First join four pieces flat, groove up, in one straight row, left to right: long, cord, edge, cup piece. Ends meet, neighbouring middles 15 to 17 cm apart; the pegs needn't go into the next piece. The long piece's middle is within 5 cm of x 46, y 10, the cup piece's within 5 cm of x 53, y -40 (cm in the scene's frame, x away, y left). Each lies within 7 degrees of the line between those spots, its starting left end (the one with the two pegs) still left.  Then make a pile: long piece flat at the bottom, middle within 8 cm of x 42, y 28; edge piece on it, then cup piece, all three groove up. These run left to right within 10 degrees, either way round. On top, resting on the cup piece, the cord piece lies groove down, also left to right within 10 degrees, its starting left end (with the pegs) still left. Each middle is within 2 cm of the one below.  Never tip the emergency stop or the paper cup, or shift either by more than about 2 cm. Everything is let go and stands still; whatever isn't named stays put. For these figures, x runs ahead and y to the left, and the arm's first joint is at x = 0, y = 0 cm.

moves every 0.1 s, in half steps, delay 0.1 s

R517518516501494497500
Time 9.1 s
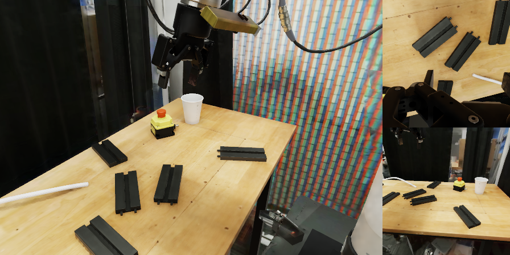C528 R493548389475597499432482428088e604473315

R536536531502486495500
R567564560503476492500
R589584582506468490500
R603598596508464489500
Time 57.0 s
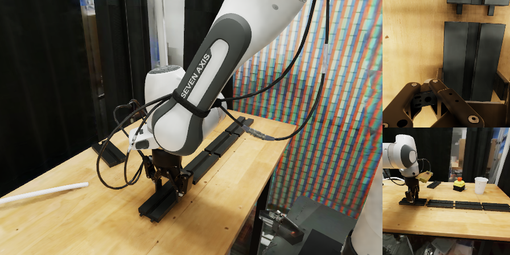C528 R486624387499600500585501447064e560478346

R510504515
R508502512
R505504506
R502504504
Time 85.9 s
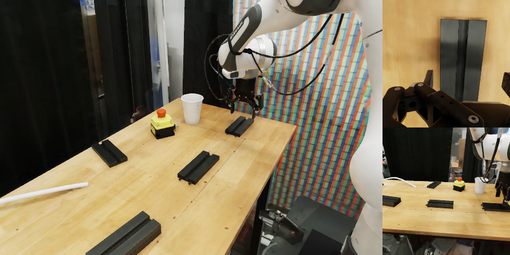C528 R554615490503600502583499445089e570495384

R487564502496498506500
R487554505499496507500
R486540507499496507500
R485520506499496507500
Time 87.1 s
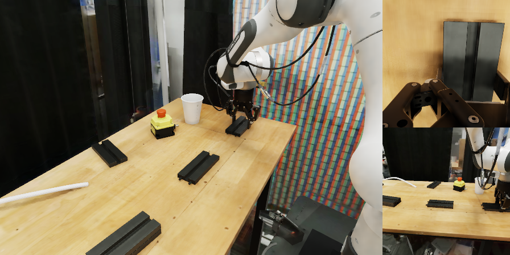C528 R553625492503600502583499445064e569500388

R490404485496496505490
R493424481496496505490
R494450480495496503490
R498474479495496503490
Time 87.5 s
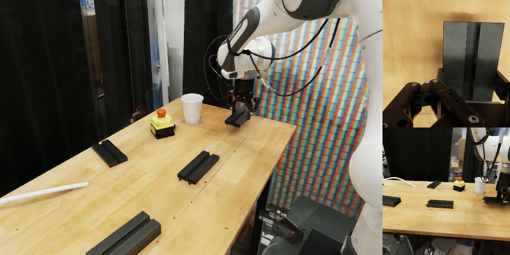C528 R552614493501600503583501444064e570497385

R498486479495496503490
R498488479495496503490
R498488479495496503490
R498488479495496503490
R498488479495496503490
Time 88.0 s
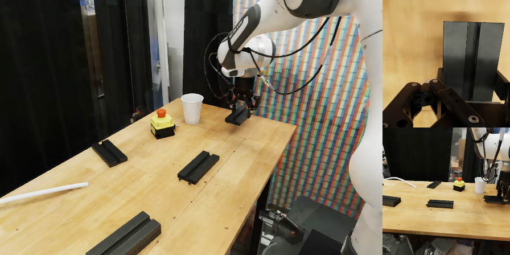C528 R552614493501600502583500445064e570496385

R497488481
R497488486
R496492488
R498496492
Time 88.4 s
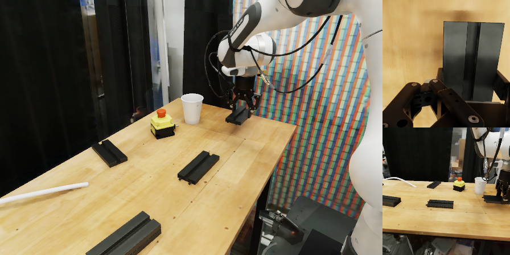C528 R552612491501600501584500446064e570495384

R499500494
R497502495
R498502496
hold
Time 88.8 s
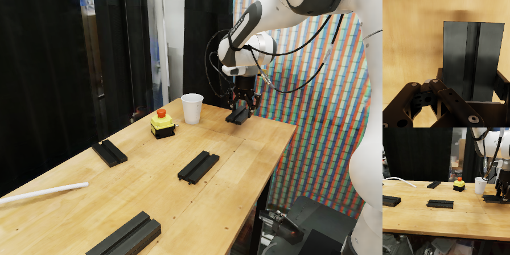C528 R552612490500600500584500446064e571495383

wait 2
R484498472
R468496447500502500490
R441494407502504499490
R422490378504508498490
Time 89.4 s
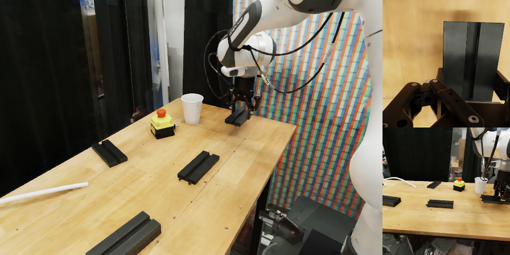C528 R550613486500600499584499446064e570493381

R411490357506508499490
R413488347505508497490
R418486344507508496490
R419486346508508498490
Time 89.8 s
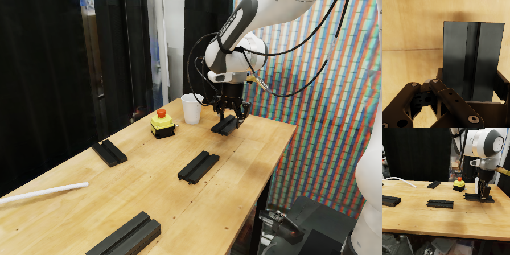C528 R534612463500600497583498444064e568484369

R421486350508508498490
R422486351508508498490
R421486354508508498490
R418486358509510500490
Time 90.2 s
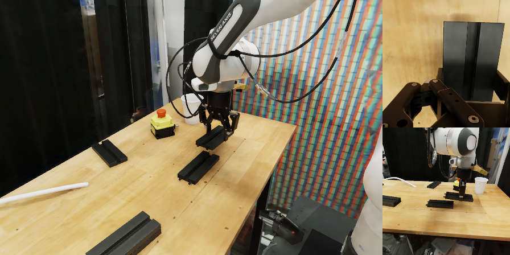C528 R522611441500600496581498442064e569479358

R417486360509510500490
R416486361511508499490
R415486364511508499490
R413486365510508502490
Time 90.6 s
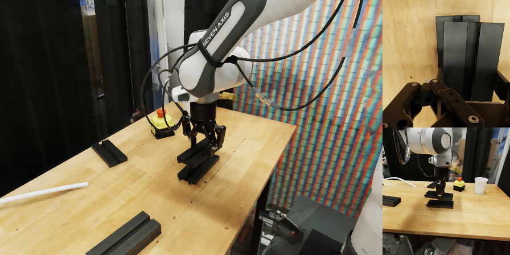C528 R507610414502600497579497439064e571475346

R412486368510508502490
R411488370510508502490
R408488369510510502490
R407492370508510503490
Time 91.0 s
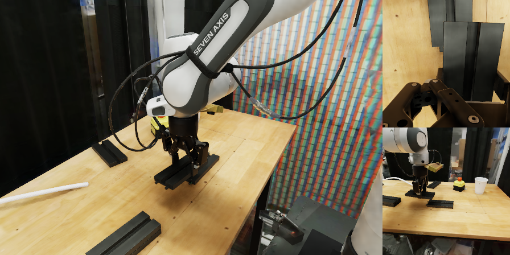C528 R494609391502600497578497437064e571473339

R404494369508508503490
R402494370508506503490
R401498373508506503490
R399500377506504504490
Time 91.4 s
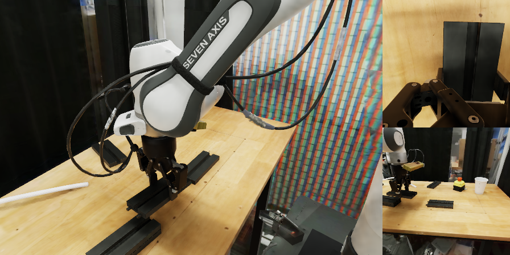C528 R482609368503600498576497435064e569473335

R403518399506504504490
R409538419505504504490
R425552451504504503490
R437558474
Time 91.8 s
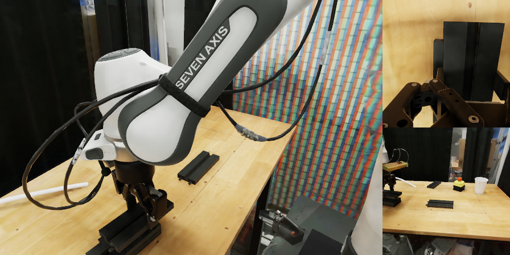C528 R474610353502600500576498435064e566474333

R449544492
R456528502
R460512505503502505490
R461504507504502507490
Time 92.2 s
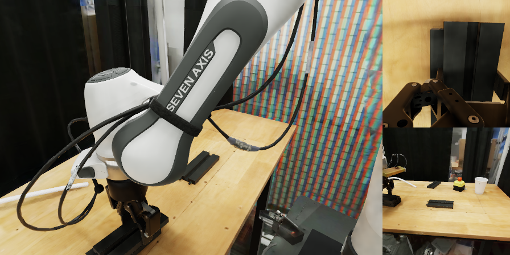C528 R472616350504600499576497435064e560476336

R462500506504502507490
R465502507503502505490
R467502506505502504490
R467502506505502504490
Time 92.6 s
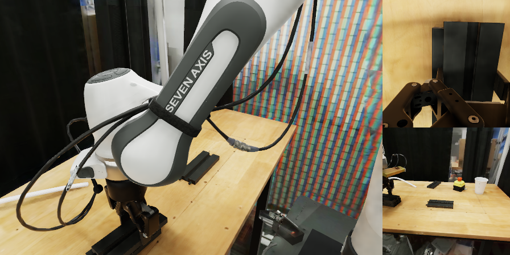C528 R471616350503600499576497435064e560476336

R467502506505502504490
R467502506503502505490
R466502504
R471504504
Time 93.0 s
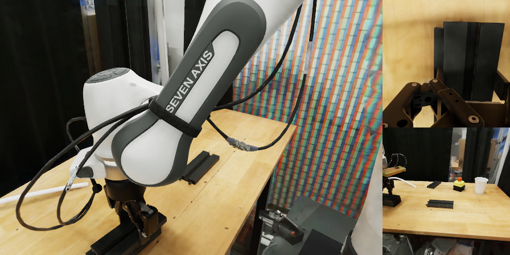C528 R470616351502600500576498435064e560476336

R474504502
R477504503
R479504502
R479504502
R479504502
R479504502
R479504502
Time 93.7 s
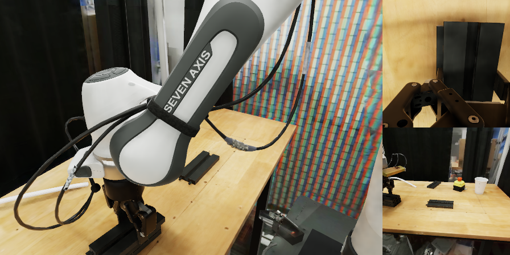C528 R469616351502600500576499434064e559476336

R482504500
R487504500
R493502499
hold
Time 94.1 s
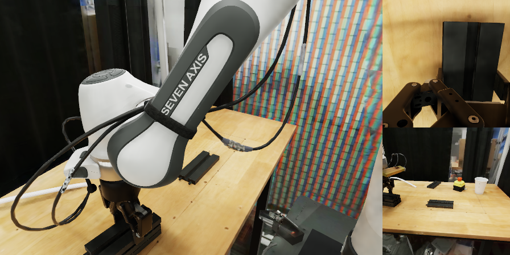C528 R467617351501600501575500434064e558477337

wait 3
R501502502
R501506502
R501510502
R503512501
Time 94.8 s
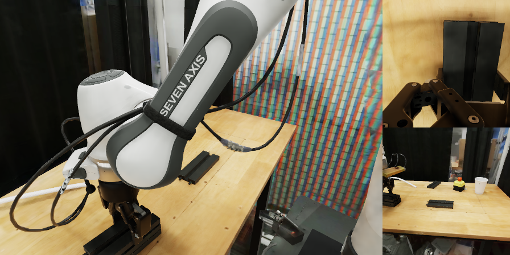C528 R467617351501600501575500434064e557477337

R503508501500500500525
R503506501500500500525
R503502501500500500525
R503504501500500500515
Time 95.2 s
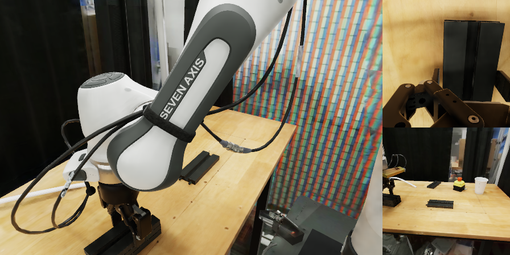C528 R467618351501600501575500434079e557477337

R505470506500500500505
R508438512
R536422553514498488500
R568412593527494477500
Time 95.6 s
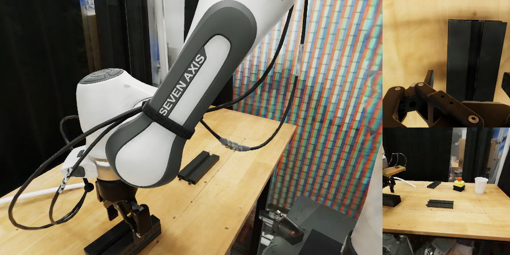C528 R466614353501600502575501434088e559476337

R592436632539490467500
R606464655546492463500
R611490661549492459500
R611502661549492459500
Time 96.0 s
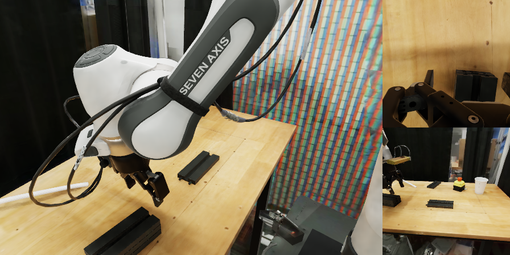C528 R479606375516595526579503439088e563475336

R608508658548492458500
R604512656546492458500
R593518639542494463500
R582520624539494467500
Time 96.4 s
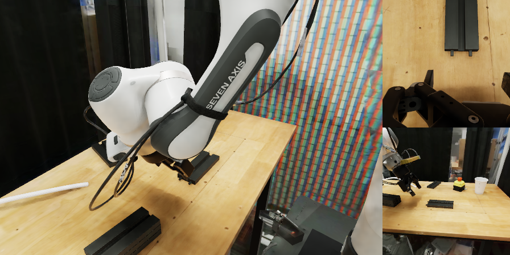C528 R492607396529583548583503444088e561476339

R564524595526498476500
R550524571514500484500
R533514542506502490500
R520504526504504494500
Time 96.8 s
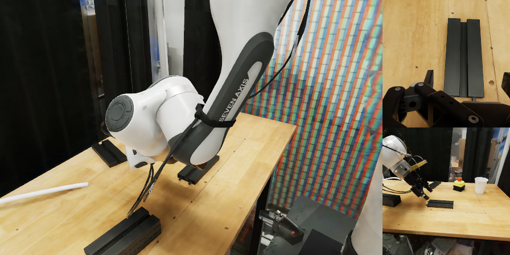C528 R501612410536572559585501447088e557478344

R511498512
R508494507
R510494506
R512496505
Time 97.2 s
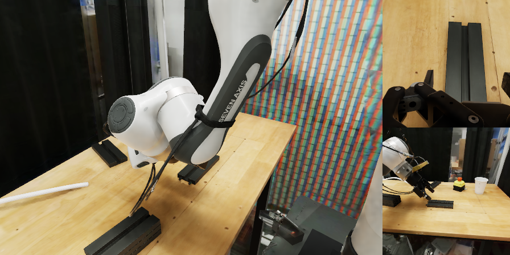C528 R501612412537572560585501447088e556479345

R513496504
R513496504
R513496504
R513496504
R513496504
R511498503
R508498503
R504500500
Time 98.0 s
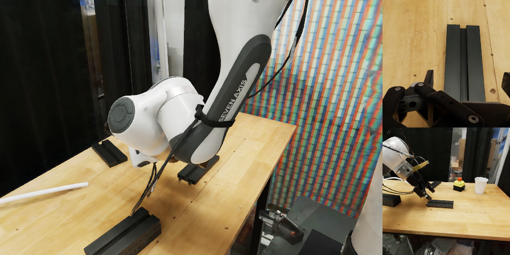C528 R502612413538571560584501446088e556479345

hold
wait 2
R508524507
R513548516
R514566520500502500500
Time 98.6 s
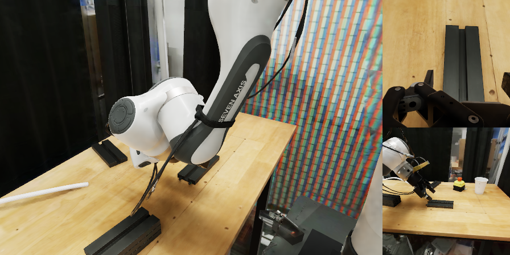C528 R504613414539570560584500445088e555480346

R510576520
R502568517
R496556513
R491536509
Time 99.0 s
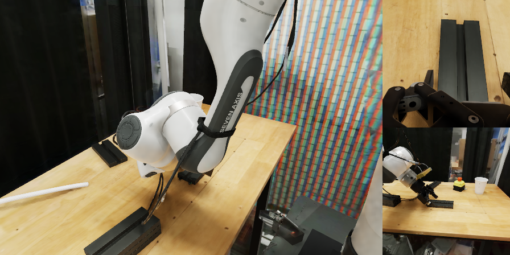C528 R507623416541569560583499444088e550483350

R489520505
R490510503
R490506503
R494498501497500504460
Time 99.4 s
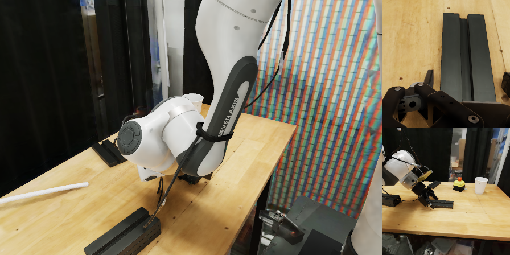C528 R506624416541569560583499444088e548485351

R496492500499500503460
R497492499499500503460
R501494497499500503470
R501496497496500502480
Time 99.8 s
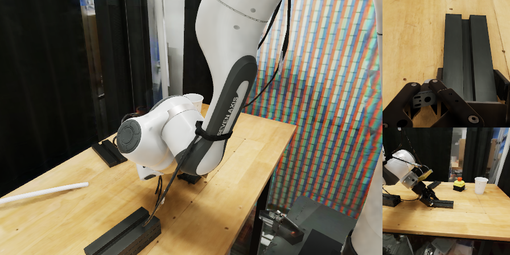C528 R505624417540569560583500444065e548484351

R503496496496500502481
R503476496496500502481
R503454496
R503440496
R505434493
R511448490
